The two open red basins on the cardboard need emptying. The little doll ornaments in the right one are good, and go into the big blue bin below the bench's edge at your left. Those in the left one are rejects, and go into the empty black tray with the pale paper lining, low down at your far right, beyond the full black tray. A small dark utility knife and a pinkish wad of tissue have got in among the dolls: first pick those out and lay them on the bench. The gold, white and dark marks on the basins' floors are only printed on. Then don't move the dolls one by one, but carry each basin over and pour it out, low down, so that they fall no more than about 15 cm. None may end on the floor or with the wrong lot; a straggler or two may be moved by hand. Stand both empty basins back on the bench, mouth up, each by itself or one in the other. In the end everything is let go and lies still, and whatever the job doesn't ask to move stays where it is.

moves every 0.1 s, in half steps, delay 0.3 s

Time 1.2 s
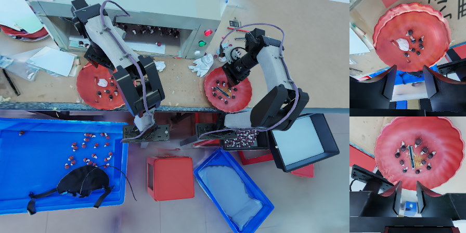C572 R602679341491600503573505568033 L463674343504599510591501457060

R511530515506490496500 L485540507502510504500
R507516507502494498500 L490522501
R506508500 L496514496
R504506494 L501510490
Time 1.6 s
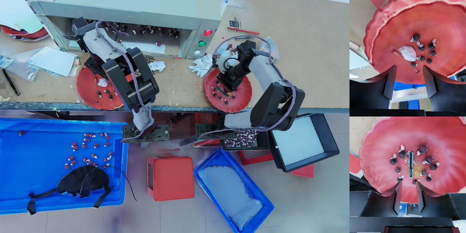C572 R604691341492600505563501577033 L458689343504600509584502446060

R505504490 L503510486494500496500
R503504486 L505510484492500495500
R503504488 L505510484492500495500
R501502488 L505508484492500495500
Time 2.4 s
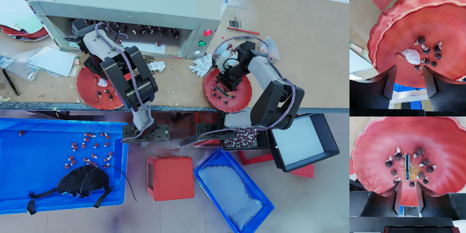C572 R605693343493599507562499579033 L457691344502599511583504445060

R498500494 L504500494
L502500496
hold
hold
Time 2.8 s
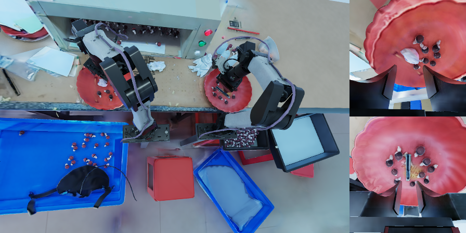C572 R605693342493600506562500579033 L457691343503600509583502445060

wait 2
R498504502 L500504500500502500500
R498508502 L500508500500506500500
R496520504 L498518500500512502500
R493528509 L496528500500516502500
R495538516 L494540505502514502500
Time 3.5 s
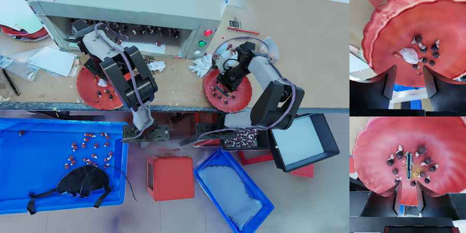C572 R605693342493600505562501579033 L458692342504600508583501444060

R496544522508502499500 L487546513506510504500
R496540524510502499500 L485540517507506507500
R498532528512502499500 L482530521509504507500
R498518530512502497500 L480518522509502507500
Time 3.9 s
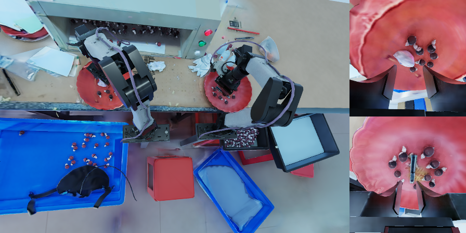C572 R604698339492600501562504579033 L459696340507600505579497439060

R496512526510502499500 L482518521509502507500
R494508522510500501500 L484518521509502507500
R494504520508500501500 L484518521509502507500
R494502520508500501500 L484516521507502507500
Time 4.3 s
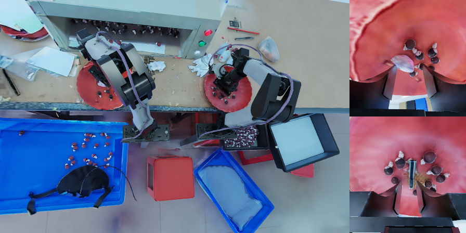C572 R605702340493600501562503578033 L460699339507600504578496438061

R494502520508500501500 L484516521507502507500
R494502520508500501500 L482516521509502507500
R495500516506500500500 L484518521509502507500
R495500510 L484518521507502507500
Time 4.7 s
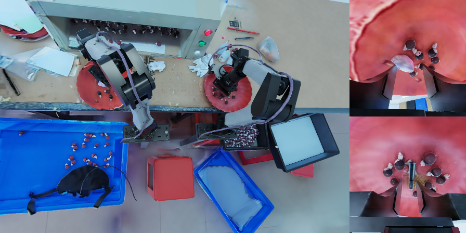C572 R605703340494600502562502578033 L460699339507600504578496438061

R498500506 L482516521507502507500
R498500504 L482516521509502507500
L484516521509502507500
L484516521507502507500
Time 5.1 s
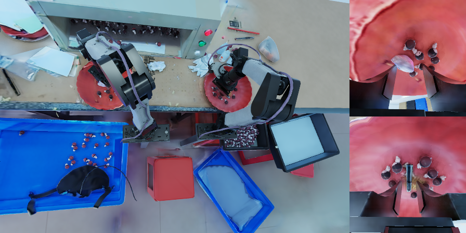C572 R605703342494600505562500578033 L460700339507600504578497438061

L484518521507502507500
L482516521509502507500
R498504500 L482518521509502507500
R498510502 L484518521507502507500
R498510500500500500467 L484518521507502507460
R498508498500500500467 L484518521507502507460
R498506496500500500484 L484516521507502507460
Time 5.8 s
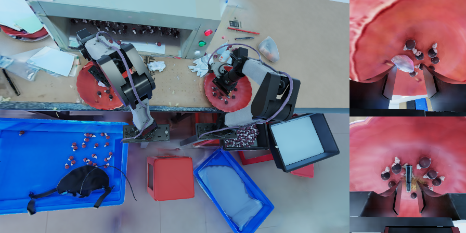C572 R604703342494600505562500578033 L460700339507600504578497438061

R498506494500500502490 L487504517507500507475
R498506494500500502490 L487504515508500505476
R498506494500500502490 L489502515508500505476
R498496494 L489494515508500505490
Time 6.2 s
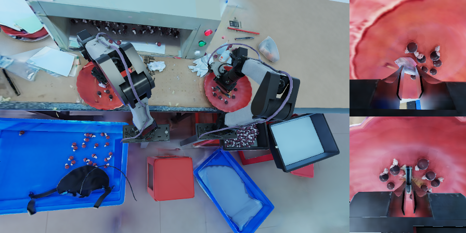C572 R605704343494600506562499578011 L459701340507600505578497438025

R498486494 L487484515506500504490
R496458496 L485458513505500506490
R494430496 L483432513505500506490
R486404497 L475410512507500507490
R478392500 L474392502506500504490
R477412490 L485402489
R480436480494502502490 L493414483
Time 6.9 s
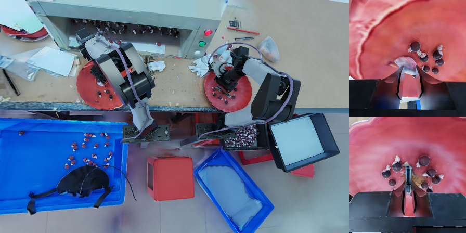C572 R604700343494600505562500578011 L457699342505600506578500437025

R490460477492504501490 L505438484
R493470483 L509450487
R499472490 L509456491
R500474496 L506456495
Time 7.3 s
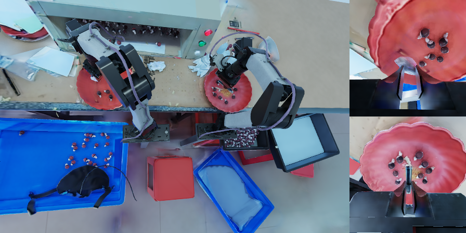C572 R601690344494600506562499579011 L453691342504600508578502437025

R500474500 L504456496
R500474502 L504456496
R500478502 L502462498
R500486498 L504476496
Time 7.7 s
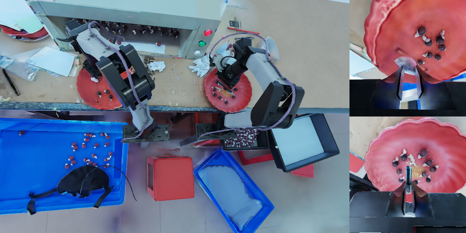C572 R601689342494600503562501578011 L454690341505600506578500437025

R500494496 L504492496
L504502496
hold
hold
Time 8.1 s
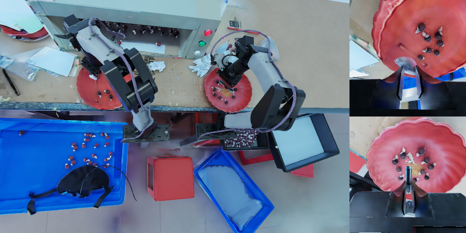C572 R601686342494600505563500578011 L454685341503600509578503437025

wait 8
R490498505502494500490 L490500501500496500490
R477494506500490502490 L482496499500494500490
R449486510498476504490 L458488495498488500490
R427480510496466506490 L443486489496482500490
R395480504490452505490 L422486478492474497490
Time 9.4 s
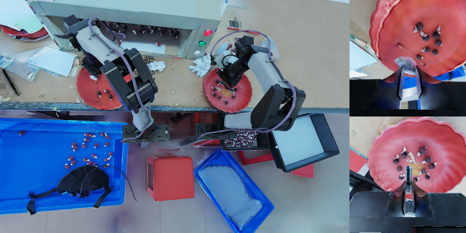C572 R600686342494600505562500579011 L453684341504600508578502437024

R376484496486444505490 L408484466490470497490
R356494488484434503490 L393488457490466495490
R349502484486432501490 L386496451490466495490
R347520482490428497490 L384518444491466491490
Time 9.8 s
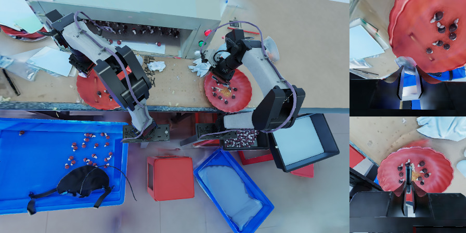C572 R587681346491599506544498590011 L442680341500599511584506446024

R347534484494428496490 L384536442493468489490
R359560485498430494490 L404562450495474490490
R364578495504434496490 L423578458495480490490
R401592504508452499490 L460586475497490490490
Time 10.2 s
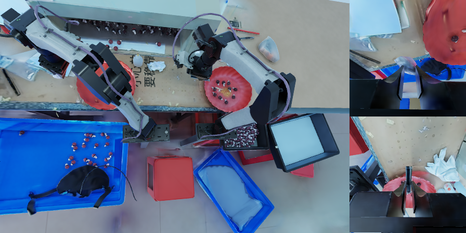C572 R562679345489599499505501600011 L420677335496599512593508464024

R433598515510468499490 L477586492498496494490
R466588519510484499490 L488574503
R489586515506490496490 L494570505
R499572508504492494490 L496564504
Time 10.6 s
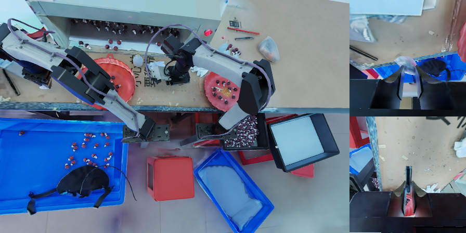C572 R542689342491599495473502596011 L407687328499600509597503475024

R502560506504494494490 L498558504
R506548504502494494490 L500550502
R508544503503494492490 L502544502
R510540499501496492490 L504540500
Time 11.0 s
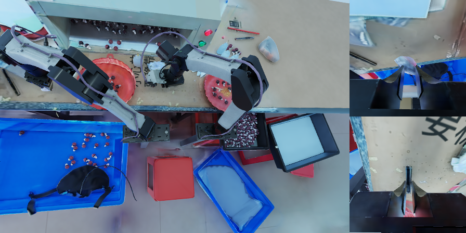C572 R538698343489599497470500595011 L406693328498600510597504475024

R514538497501496490490 L506538500
R514536495499496490490 L508536499498500494490
R516534495499496490490 L508538499498500494490
R516534495499496490490 L508532499498500494490
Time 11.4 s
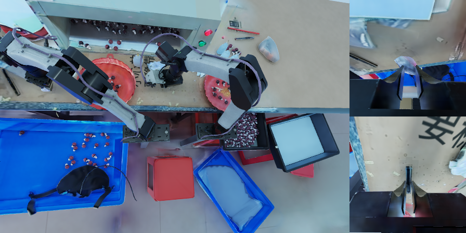C572 R537699344487599498470498595011 L405694329497599510597505475024

R516534495499496490490 L504518500
R514528495499496490490 L500504502
R508514499500496494490 L500496504
R502504502 L500496502
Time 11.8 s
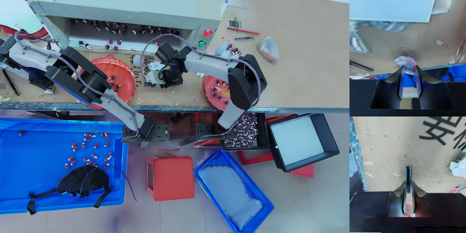C572 R538701344488599498469499595011 L406699328500600509597502475024

hold
hold
hold
hold
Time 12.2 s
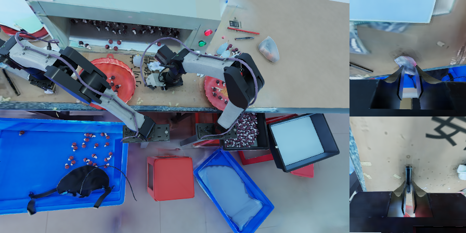C572 R539704344491600497468500595011 L406699328500600509597502475024

hold
R500500498500502500526 L500498500500500500540
R500500498500502500526 L500496500500500500540
R500500498500502500521 L500496500500500500535
hold
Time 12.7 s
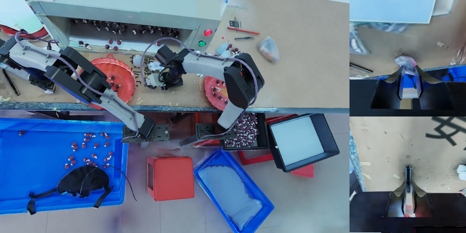C572 R539704344491600498467499595013 L406699328500600509597502475027

hold
hold
hold
hold
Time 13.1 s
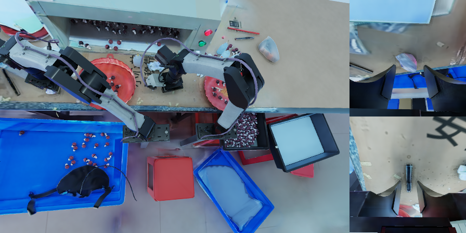C572 R539704344491600497467500594036 L406699328500600509597502475064

R500490500 L500490500
R500480500 L500484500
R498456500 L502464500
R498434500 L502446498
R486410497501518508500 L508424497
R474394494505534516500 L515408493
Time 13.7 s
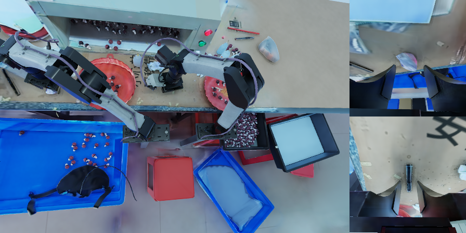C572 R539704343492600497468500595036 L406698328500600509597502475065

R461406485504558526500 L521406488
R452426478500574530500 L527408484
R444448475493586536500 L525418486
R432458478491592541500 L521430488
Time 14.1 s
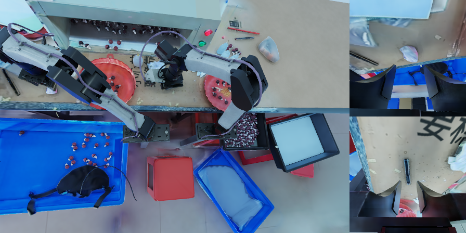C572 R537695344488599500476497597036 L405690329500600509597502475065

R419462481488594549500 L515446491
R415466479486592553500 L511460493
R414470477480592553500 L506466495
R411470479478590554500 L504466496
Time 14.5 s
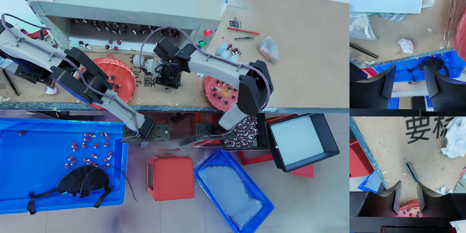C572 R531689340479598506516497599036 L407683328502600509597501475065

R407468482473588556500 L502466496502500506500
R407466482471588558500 L500470498502500506500
R407464484467584558500 L500478498
R407460484465582557500 L498490498
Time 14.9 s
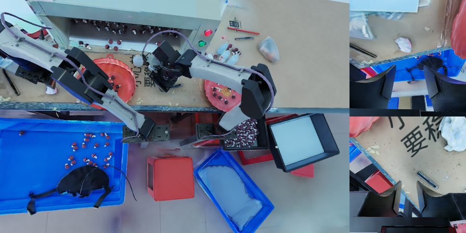C572 R522690336466593512557510581036 L409681327503600508597500475065

R407458486463578559500
R407456486461576559500 L498506498
R409454487459574559500 L498506498
R411450489457572559500 L498506498
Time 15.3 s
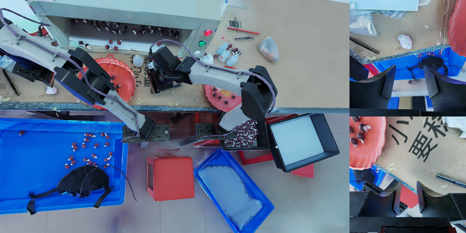C572 R513691333456588516582532548036 L409677327500600509597503475065

R418448493461562555500 L498506498
R426448496464554551500 L498506500
R436448499472540544500 L498506500
R446450500479530538500 L498506500
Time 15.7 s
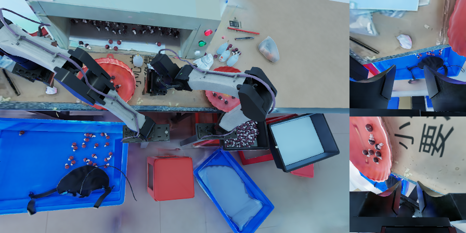C572 R505692329447583518585552508036 L409677327500600509597502475065

R458454501488516529500 L498506500
R468460503494508524500 L498506500
R474462504498502520500 L498506500
R478466502501498518500 L498504500
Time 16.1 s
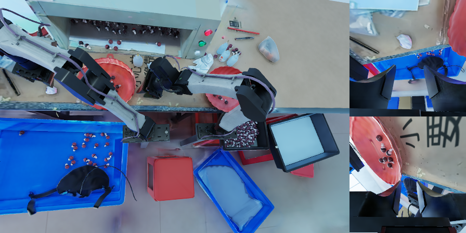C572 R499690328441578520576562482036 L409677327500600509597502475065

R480468500501498516500 L498504500
R480468500501496514500 L498504500
R484472501501496512500 L498504500
R488474501503498510500 L500504500
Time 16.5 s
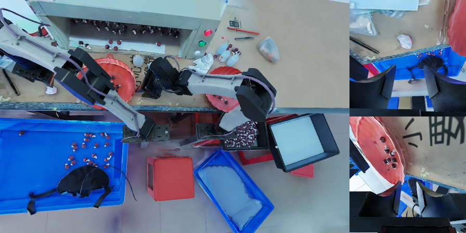C572 R498689329439577521573564478036 L409677327500600509597502475065

R490478503503500508500 L500506500
R494484504504500506500 L500506500
R498492502 L500506500
L500506500
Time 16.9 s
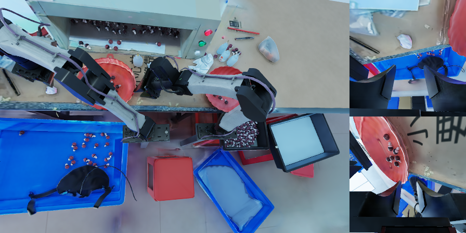C572 R496687328436574520571567478036 L408677327500600509597503475065

L500506500
L500506500
R498506502 L500504500
R494510504
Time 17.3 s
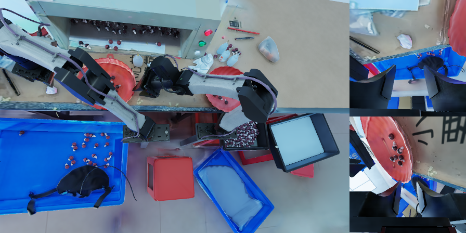C572 R495685329434572520569569479036 L408677327500600509597503475065

R481522507
R471536510
R457554515
R446564518
R446552518
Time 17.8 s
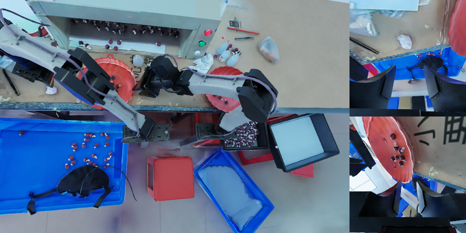C572 R494685329433571521568570480036 L408678327500600509597502475065

R452538518
R465526515
R473520514
R481520511
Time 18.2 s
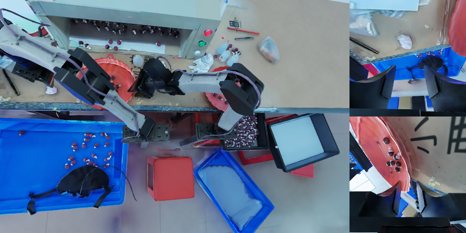C572 R489694330434573519570569479036 L408678327500600509597502475065

R485520509
R489520509
R489520507
R491520507
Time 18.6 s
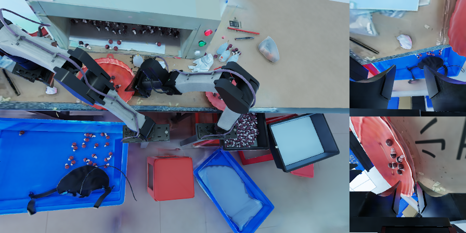C572 R486694331433571519568570480036 L408678327500600509597502475065

R491520507
R494518505
R498512504
R500504504
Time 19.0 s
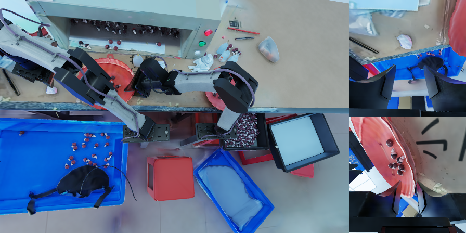C572 R485695331433571519568570480036 L408678327500600509597502475065

R500500504
hold
hold
hold
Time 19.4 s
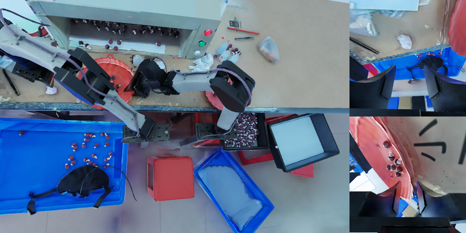C572 R485697331434572519569569479036 L408678327500600509597502475065

hold
R500502500498500500465
R500502500500500500465
R500502500500500500482
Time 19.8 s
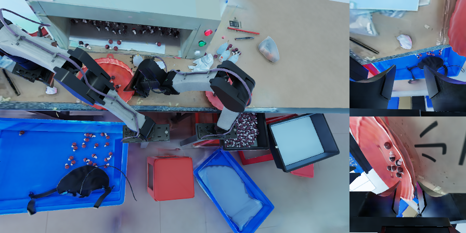C572 R485697332434572520569569479036 L408678327500600509597502475065

R502500498500498500495
R502500498500498500495
R502500498500500500495
R502494498
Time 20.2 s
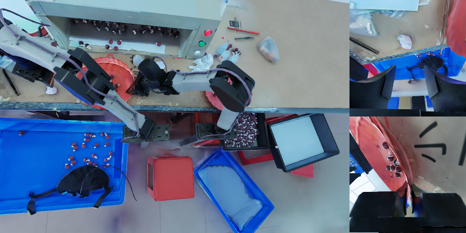C572 R485697332434572520569569479006 L408678327500600509597502475065

R502488498
R502472498
R502454498
R502438498
R504424498
R502424498
R498424500504498506495
R496436502503498508495
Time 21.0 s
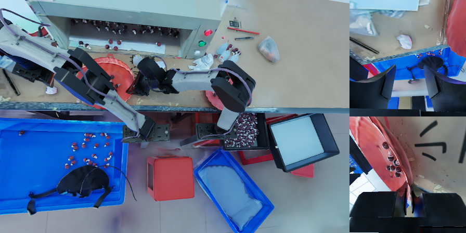C572 R485695332436574519571567478006 L408678327500600509597502475065

R494446502503498508495
R494450504505500510495
R492448503505500510495
R490446505507500513495
